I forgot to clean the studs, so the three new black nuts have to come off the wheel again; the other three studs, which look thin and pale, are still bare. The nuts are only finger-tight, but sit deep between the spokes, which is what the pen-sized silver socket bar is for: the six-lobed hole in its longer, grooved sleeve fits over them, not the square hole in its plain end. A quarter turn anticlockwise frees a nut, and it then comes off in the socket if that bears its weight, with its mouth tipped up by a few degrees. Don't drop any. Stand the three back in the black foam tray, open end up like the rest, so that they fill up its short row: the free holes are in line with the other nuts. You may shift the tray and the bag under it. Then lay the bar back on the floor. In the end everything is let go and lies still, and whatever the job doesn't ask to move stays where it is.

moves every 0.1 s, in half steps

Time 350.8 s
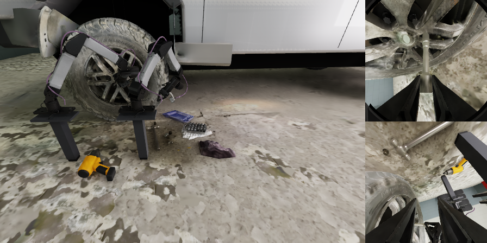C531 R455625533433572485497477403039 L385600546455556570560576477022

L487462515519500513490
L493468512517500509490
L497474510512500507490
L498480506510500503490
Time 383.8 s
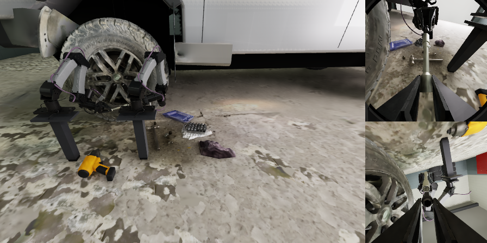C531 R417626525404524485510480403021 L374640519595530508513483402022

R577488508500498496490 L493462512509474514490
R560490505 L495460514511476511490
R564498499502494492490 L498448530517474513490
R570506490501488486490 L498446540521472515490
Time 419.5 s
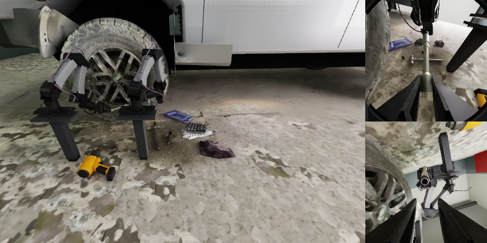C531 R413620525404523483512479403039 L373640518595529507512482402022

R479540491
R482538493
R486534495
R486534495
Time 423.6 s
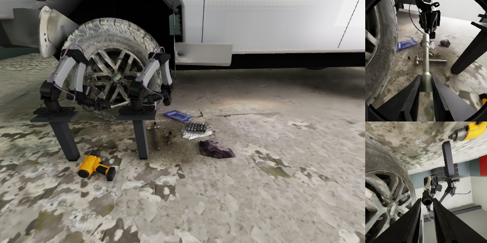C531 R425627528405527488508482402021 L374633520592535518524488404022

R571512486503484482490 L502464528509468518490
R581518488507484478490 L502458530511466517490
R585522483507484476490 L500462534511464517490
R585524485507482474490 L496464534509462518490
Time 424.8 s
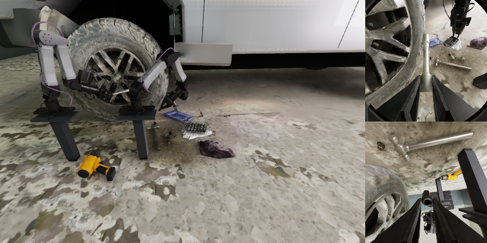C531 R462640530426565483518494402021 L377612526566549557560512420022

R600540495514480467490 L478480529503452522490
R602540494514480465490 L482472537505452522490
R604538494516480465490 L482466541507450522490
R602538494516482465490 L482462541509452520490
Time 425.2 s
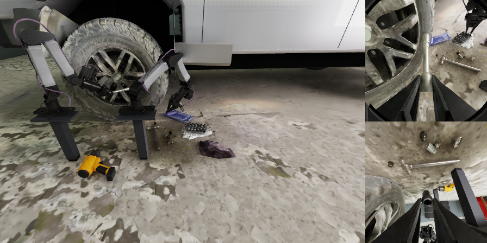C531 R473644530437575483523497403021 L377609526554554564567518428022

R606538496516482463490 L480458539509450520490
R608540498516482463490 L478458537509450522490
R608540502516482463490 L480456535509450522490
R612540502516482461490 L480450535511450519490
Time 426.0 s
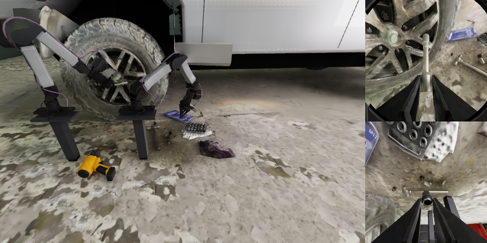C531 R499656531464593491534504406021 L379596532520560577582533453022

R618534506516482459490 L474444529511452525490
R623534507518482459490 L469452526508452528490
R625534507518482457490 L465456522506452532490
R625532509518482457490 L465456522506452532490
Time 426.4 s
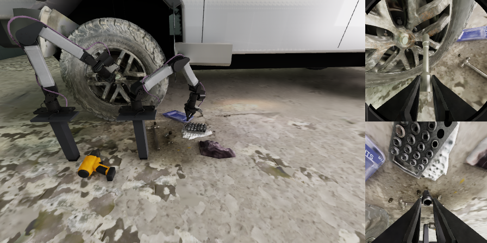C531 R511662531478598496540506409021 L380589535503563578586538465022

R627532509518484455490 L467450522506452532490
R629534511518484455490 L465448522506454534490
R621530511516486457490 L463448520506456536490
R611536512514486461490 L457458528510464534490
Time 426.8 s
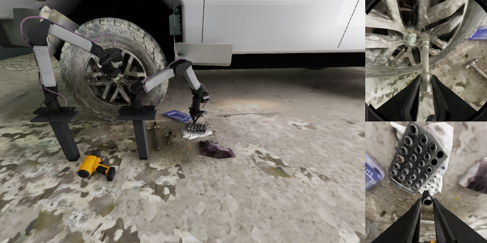C531 R523669532492600503546506412021 L381583538487566574587543477022

R599536511512488465490 L454468535512472531490
R589534511510490467490 L454476539512480527490
R574520506506492472490 L460476538513482525490
R562516505505494476490 L468474538517486521490
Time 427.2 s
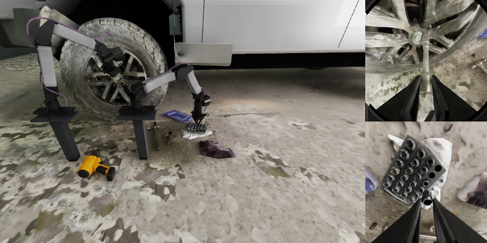C531 R529676532499600506550506414021 L379582541479567571587546481022

R558510507505496480490 L474476535517490521490
R554512505503498482490 L476476533517492521490
R548512501503500482490 L478476535517492519490
R544510500501500484490 L482476537519492517490
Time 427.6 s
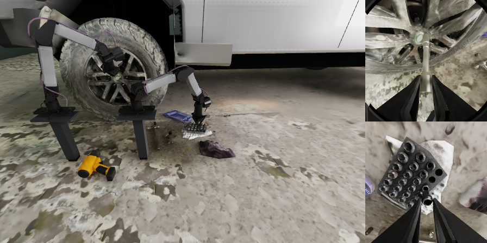C531 R530680533500600507551506414021 L377583543477568570586548481022

R544508498501500484490 L484476537519492517490
R544508500501500484490 L486476537519492515490
R546506500501500484490 L486476535519492515490
R546500500501500484490 L488474531519492515490
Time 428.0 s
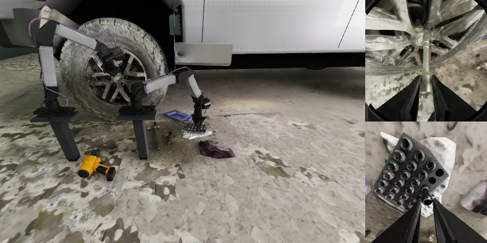C531 R530682533500600507551506414021 L377583545477567571586548482022

R546496501503500484490 L487476527517492515490
R544492500503500484490 L487476525517492515490
R544490500501500484490 L487478523517492515490
R544492500501500486490 L485478523517492515490
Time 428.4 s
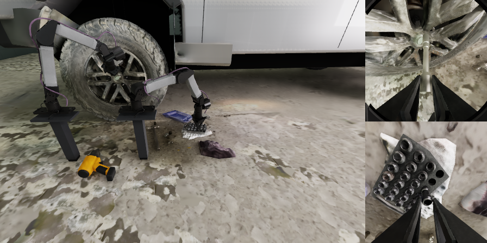C531 R530683533501600507551506414021 L377582545477567571585549482022

R542492498501500486490 L485478521517492515490
R538492500501500486490 L483478515517492513490
R526494499501500490490 L483478513515492511490
R514496501 L486482509510494507490
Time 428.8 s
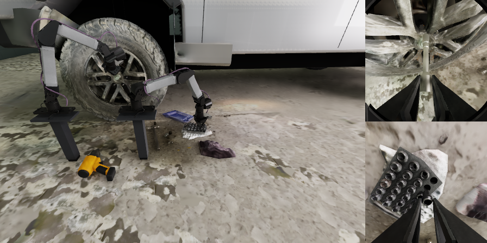C531 R535682533507599508551503414021 L377581547473562573584553486022

R504496504 L490488505508496506490
R500496502 L492494502504498504490
L494500498
L498502498
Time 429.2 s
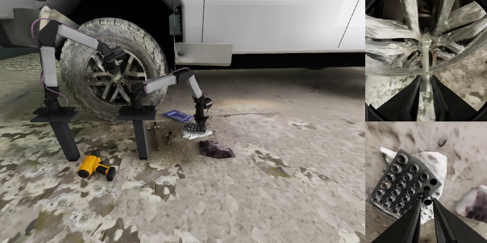C531 R535682533508599508551503414021 L376579548471559575583555489022

L498504498
L498504498
L498504498
L498504498
R500496502 L500504496
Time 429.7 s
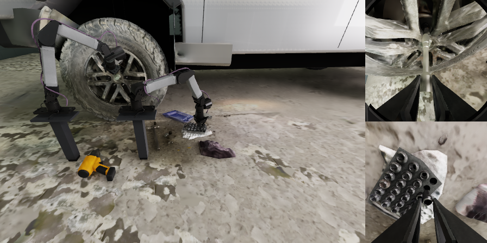C531 R535683532507599508551503414021 L376579548471559575583555489022

R502496504 L500504496
R502496504 L500504498
R502494504 L500504498
R502494502 L500504498
R502496502
R502496502
R504496504
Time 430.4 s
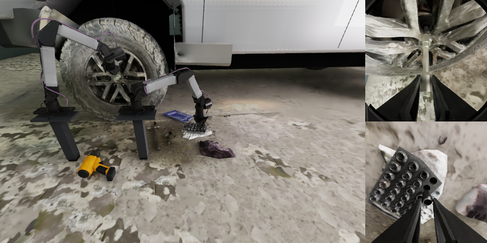C531 R535683532507599508551503414021 L375580548470559575582556489022

R504496502
R510502503498500492490 L504496508500500504490
R516508503497502486490 L507492516500502508490
R512514503495502484490 L509490524501502510490
R504522502493502484490 L510486530501502512490
R494524500494502492490 L506486532503502510490
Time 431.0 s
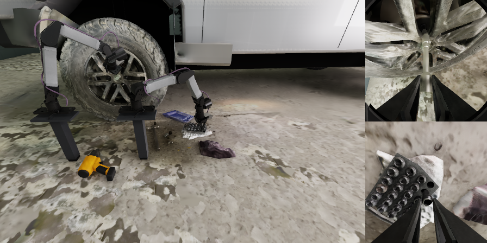C531 R537683532513599507551499414021 L376580550470559575581557487022

R486526501 L500486532503502510490
R486526497 L497488524502500508490
R486528495 L503486520504500504490
R484530493 L507486516
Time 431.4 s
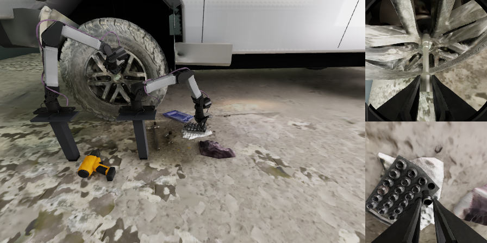C531 R538683533515599506551498414021 L375580553468559574579560486022

R484534493 L507486512
R484536493 L507486512
R484540493 L507486512
R484542493 L507488510
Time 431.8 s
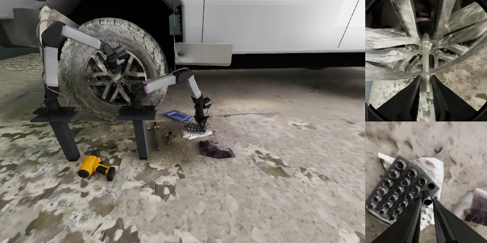C531 R538683533515599506551498414021 L376579553469558575579560486022

R484544493 L502492508
R484544495
R486544495
R486544495
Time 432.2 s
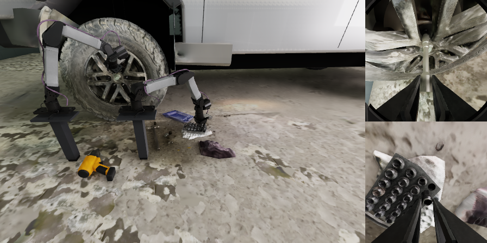C531 R537685533515599506551498414021 L376578554468557576579560487022

R486540495
R486534495
R486532495
R488530495
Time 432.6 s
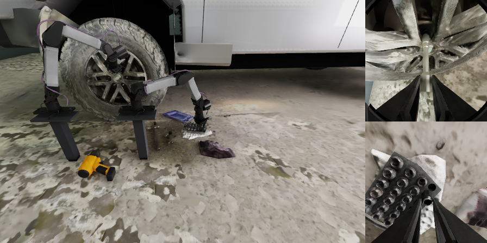C531 R537687533515599506551498414021 L376578554468557576579560487022

R486530497
R486526495
R486524495
R486524493
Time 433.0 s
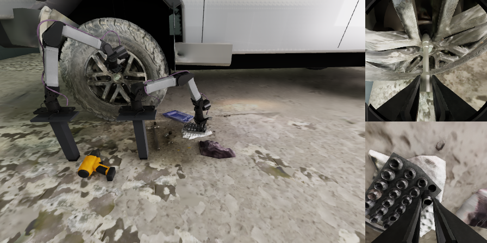C531 R537687533516599505550496414021 L376578554468557576579560487022

R486522493
R486522493
R486520493
R492506498502498502490
R500492504504498500490
R504482506
R507472510504500498490
R507468510
R507464510
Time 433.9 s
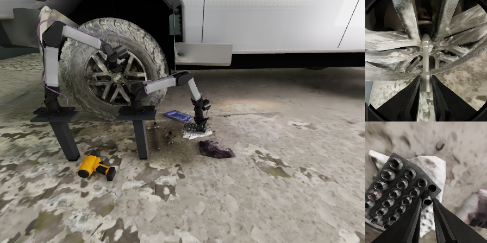C531 R537687533517598505550496414021 L376578554468557576579560487022

R506458508
R506454508
R506446508
R511438511
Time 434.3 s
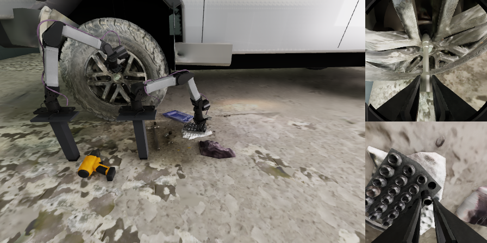C531 R536687532516599504550496414021 L376578554468557576579560487022

R513434511504498500490
R515432515
R513434513504498500490
R504440508502498502490
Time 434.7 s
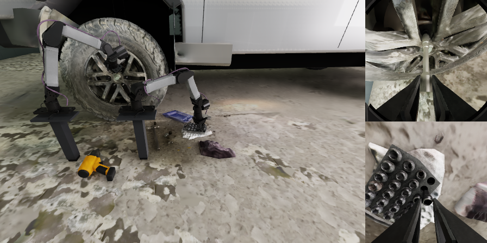C531 R535685531514599503550496414021 L376578554468557576579560487022

R506452508
R509462510
R513466515
R513470515506498498490
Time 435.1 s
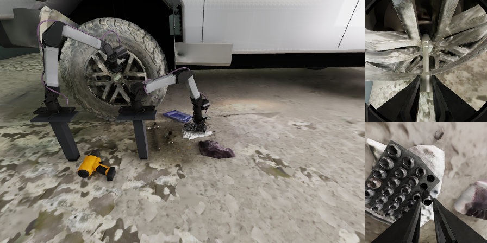C531 R533685530513599502550495414021 L376578554468557576579560487022

R513476515
R511482515
R511482513
R511482513
R509482514
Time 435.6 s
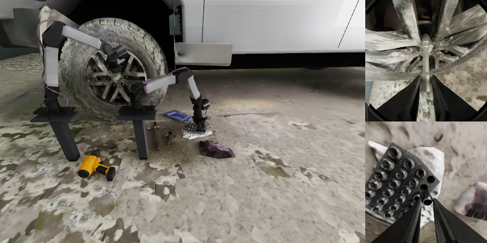C531 R534685531514599503550495414021 L376578554468557576579560487022

R509482512
R509482512
R509482512
R509482512
R509482510
R509482510
R508484508
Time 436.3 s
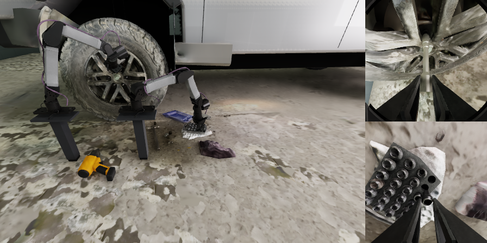C531 R534685531513599504550496414021 L376578554468557576579560487022

R510484507
R510484507
R508484506
R508488506
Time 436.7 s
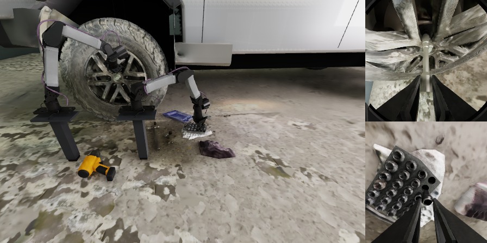C531 R534684532513599504550497414021 L376578554468557576579560487022

R504492504
R500500498
R496504496
R496504496
R496504496
R496504498
R496504496
R496504496
R496504498
R498504498
R498504498
R496510498
R496516498
R496516498
R496522498
R496528498
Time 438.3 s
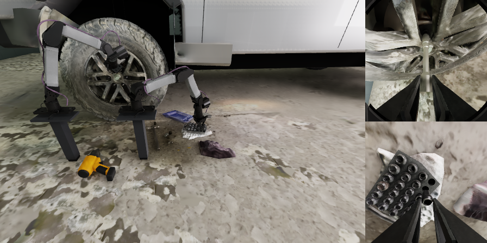C531 R536682533515599505551497414021 L376578554468557576579560487022

R494528498
R492534496
R488540493
R485542491
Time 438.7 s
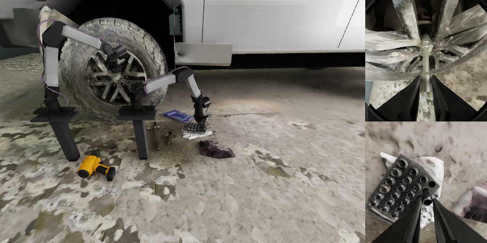C531 R537682534516599506551497414021 L376578554468557576579560487022

R483542491
R483540489
R485538491
R485536491
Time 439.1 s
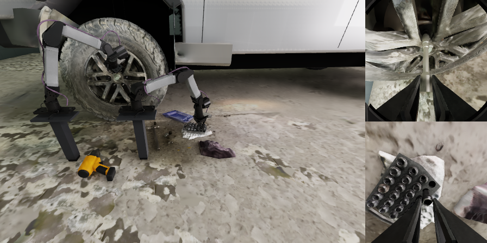C531 R536682533515599506551497414021 L376578554468557576579560487022

R485536491
R485536491
R485532491
R490520495
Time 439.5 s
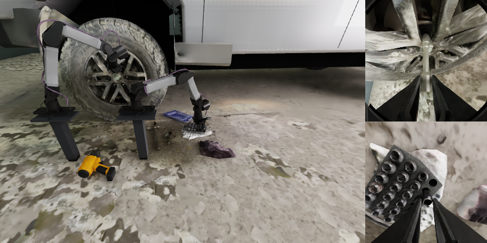C531 R535687532514599505551497414021 L376578554468557576579560487022

R500504500
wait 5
R500502500
R500502500
R500506500
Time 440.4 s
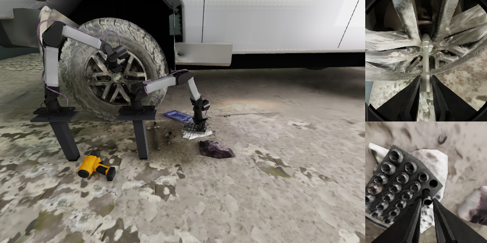C531 R535687532514599505551497414021 L376578554468557576579560487022

R502506500
R500508502
R500510500
R498510498
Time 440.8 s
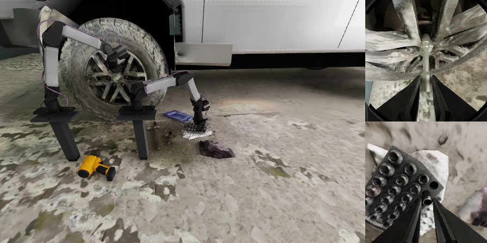C531 R535688533515599505551497414021 L376578554468557576579560487022

R496512498
R494512496
R494514496
R494512494
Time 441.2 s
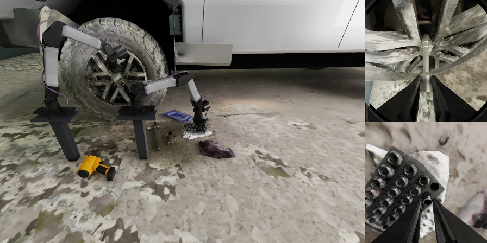C531 R536689533515599505551497414021 L376578554468557576579560487022

R494508494
R494508496
R494508496
R494508496
R494508494
R494508494
R494508494
R494508494
R494508496
R494506496
R494506496 L498502502
R494506496 L496502506500498502490
R494506496 L497502510
R494506496 L499502512
R494506496 L499500512
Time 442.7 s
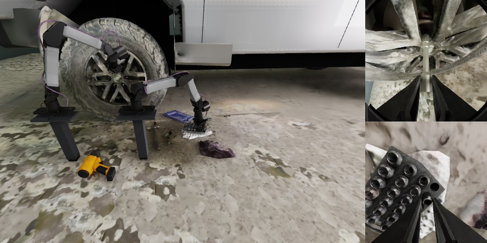C531 R536689533515599505551497414021 L376578555467557575579561488022

R494506496 L501498512
R494506496 L501500514
R494506496 L503502514
R494506496 L505504514
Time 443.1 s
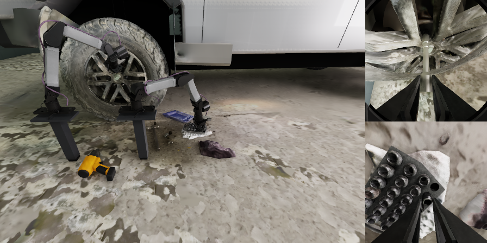C531 R536689533515599505551497414021 L376578555467557575578561488022

R494506496 L505506514
R494506496 L507510514
R494506496 L507510514
R494506496 L509512512
R494506496 L511514511
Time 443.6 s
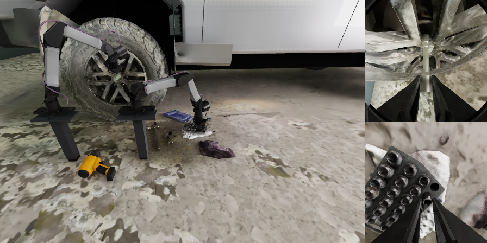C531 R536689533515599505551497414021 L376578555467557575578562488022

R494506496 L513516509
R494506496 L513518509
R494506496 L514522507504498498490
R494506496 L516524507508496498490
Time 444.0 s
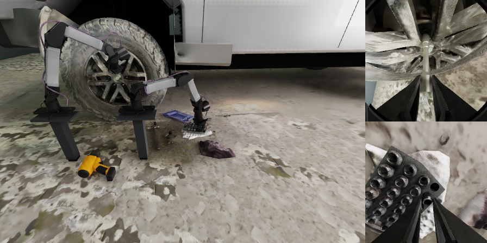C531 R536690533515599505551497414021 L376579555465556576577563489022

R494506496 L516524505512494497490
R494506496 L518526505514492497490
R494506496 L518526505514492495490
R494506496 L518526505516492495490
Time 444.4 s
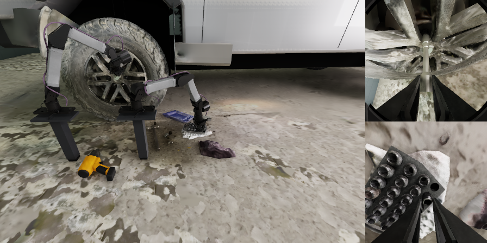C531 R536690533515599505551497414021 L378581555462551577576565494022

R494506496 L516526505516492495490
R494506496 L516526505516492495490
R494506496 L512524503514492497490
R494506496 L508522504512492501490
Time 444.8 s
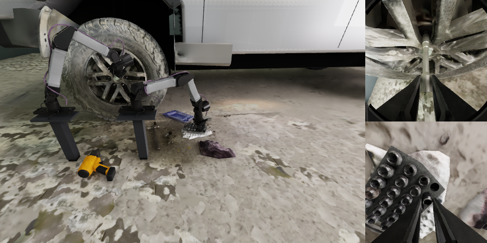C531 R536690533515599505551497414021 L379584557460545580578563504022

R494506496 L506516500506494502490
R494506496 L502512498
R494506496 L500510498
R494506496 L498508500
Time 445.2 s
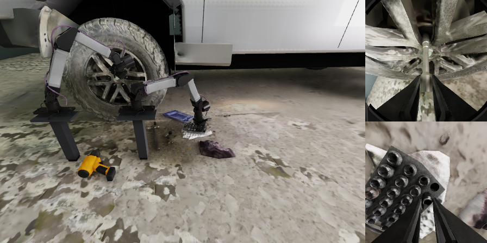C531 R536690533515599505551497414021 L380585558458542580578562508022

R494506496 L500500500500500500490
R494506496 L500500500
R494506496
R494506496
R494506496
R494506496
R494504496
R494504496
R494506496
R494506496
R494506496
R494506496
R494506496498500502514 L502502502
R494506496498500502507 L504502508502500498490
R494504494498500502506 L507502510503500490490
R494498494 L509504512505500482490
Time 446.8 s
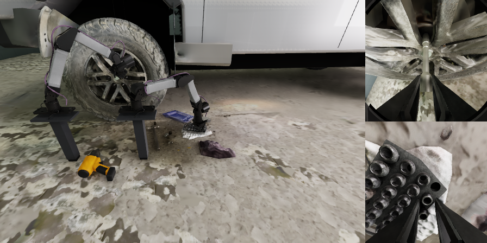C531 R534692532514599505551497414028 L380585559458542580579561509022

R510478505500500498500 L513504511506500470490
R523464515504500494500 L514502507506502462490
R527458519506500494500 L516500507507502448490
R531452520506500492500 L518496507507504436490
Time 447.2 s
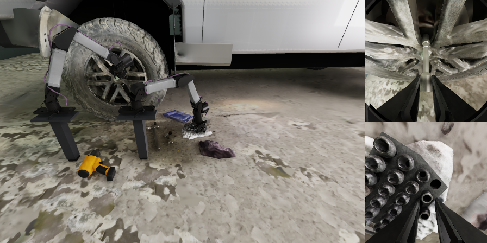C531 R534692532513599504551497414028 L380586559463544582585551511022

R531448520506500492500 L518494507506504432490
R533446522506500492500 L520492507508502427490
R533438522508500492500 L523492509510500421490
R537432524507500490500 L523490509510500419490
